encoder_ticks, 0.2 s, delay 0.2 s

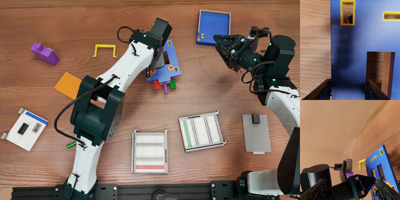R joints -7 91 50 19 -50 60, 431 -176 218, 69 67 -25, -2 -33 -94, 49. L joints -28 129 103 -50 -10 -37, 444 44 65, 29 4 -96, 18 -98 1, 31. Camera 18 46 899, 33 -1 -95, -3 -100 0
1973,3079,2612,2266,1483,2731,49,1732,3515,3219,1474,1934,1624,31

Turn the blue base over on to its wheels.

1973,3079,2612,2266,1483,2731,49,1734,3522,3192,1482,1939,1625,21
